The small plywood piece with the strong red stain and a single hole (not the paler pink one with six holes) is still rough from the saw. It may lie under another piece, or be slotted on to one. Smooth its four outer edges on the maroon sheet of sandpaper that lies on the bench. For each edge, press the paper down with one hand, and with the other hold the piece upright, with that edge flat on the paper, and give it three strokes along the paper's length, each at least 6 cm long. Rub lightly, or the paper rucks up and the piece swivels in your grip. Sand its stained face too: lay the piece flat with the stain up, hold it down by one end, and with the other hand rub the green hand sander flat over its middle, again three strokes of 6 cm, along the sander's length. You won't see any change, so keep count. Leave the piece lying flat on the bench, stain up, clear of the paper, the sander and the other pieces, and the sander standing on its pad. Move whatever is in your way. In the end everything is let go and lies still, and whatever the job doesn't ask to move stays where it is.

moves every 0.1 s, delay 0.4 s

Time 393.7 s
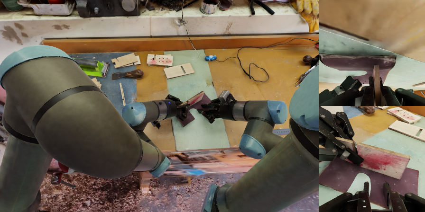C561 R553683350443570543560500580028 L537678353569557545446500584007

L489498495
L495495498
L518495513
L539496527
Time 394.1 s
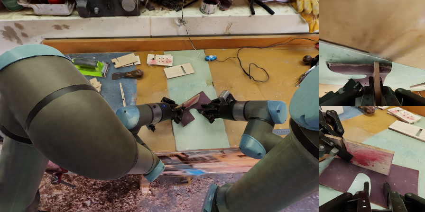C561 R553683350443570543560500580028 L531678349569557545446500584007

L552497535
L547500531
L528502519
L513504509
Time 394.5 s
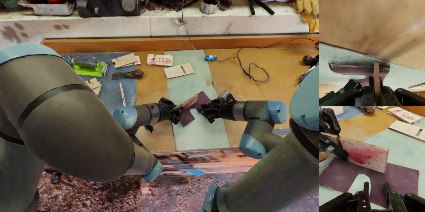C561 R553683350443570543560500580028 L533677351568558544446500584007

L495504497
L490501494
L485501491
L484501491
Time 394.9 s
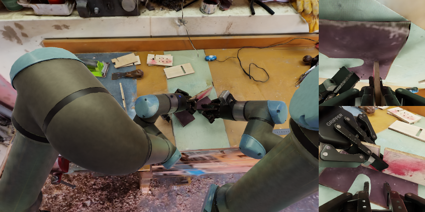C561 R553683350443570543560500580028 L547678360569558545446500584007

L484501491
L484501491
L484501491
L484501491
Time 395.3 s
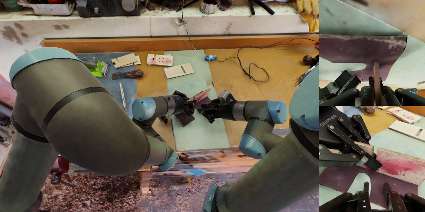C561 R553683350443570543560500580028 L544678358569557545446500584007

L484501491
L485501492
L484501492
L484500491
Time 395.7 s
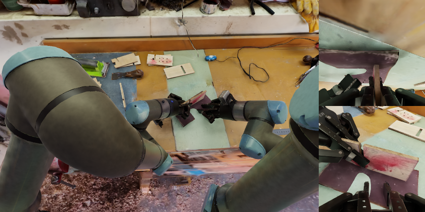C561 R553683350443570543560500580028 L539678354569557545446500584007

L484500491
L485500491
L490500495
L494500498
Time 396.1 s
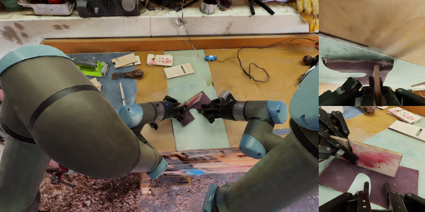C561 R553683350443570543560500580028 L534678351569557545446500584007

hold
hold
hold
hold
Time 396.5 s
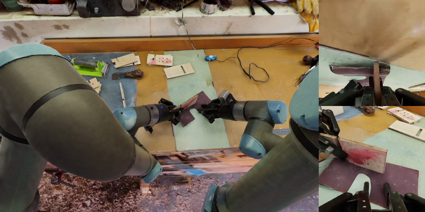C561 R553683350443570543560500580028 L530678348569557545446500584007

L500497501
L500495501
L519495513
L539496526
L552497534
L548500531
L529502518
L514505508
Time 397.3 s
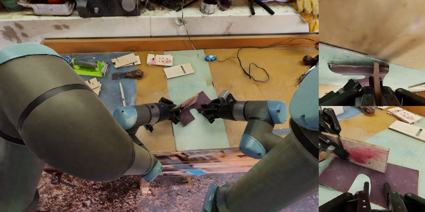C561 R553683350443570543560500580028 L533677351568558545446499584007

L496504496
L492502493
L487501490
L486501490
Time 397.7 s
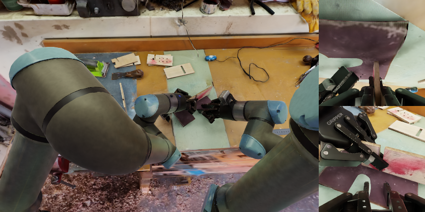C561 R553683350443570543560500580028 L547678360568558545446499584007

L485501490
L485501490
L485501491
L485501491
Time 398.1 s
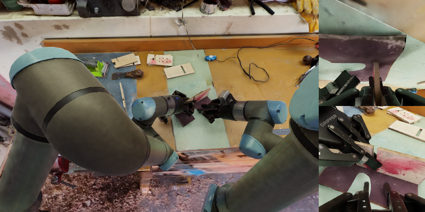C561 R553683350443570543560500580028 L544678358569557545446499584007

L485501491
L485501490
L485501491
L485501491
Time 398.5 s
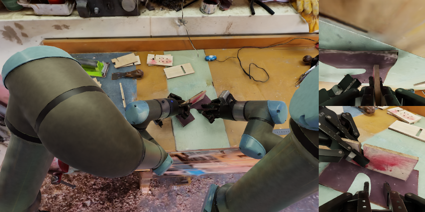C561 R553683350443570543560500580028 L539678355569557545446499584007

L485501491
L485501490
L491495494
L496490497
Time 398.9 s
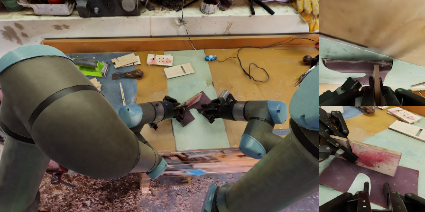C561 R553683350443570543560500580028 L534678351569557545446499584007

L500481500496500506493
L500475500492500511493
L503470502486500520493
L503475501488500518493
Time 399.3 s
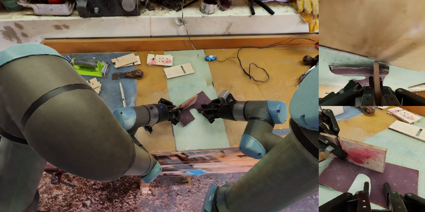C561 R553683350443570543560500580028 L529678349569558545446500584007

L504474502486500522493
L502480500490500517493
L506477503486501522493
L503484501487501519493
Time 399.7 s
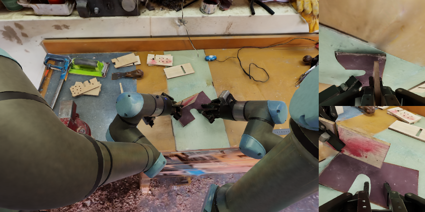C561 R553683350443570543560500580028 L529671349557573537445500584007

L507479504483500526493
L503483501486500521493
L508483504483500527493
L504491502486500520493
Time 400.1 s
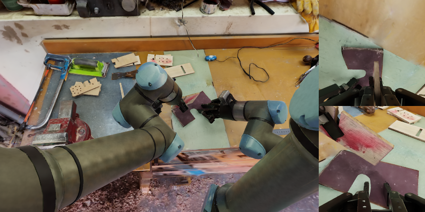C561 R553683350443570543560500580028 L530665349536590523446500584007

L509489505482500527493
L504493502487500520493
L509494505482501528493
L508499504480500531493
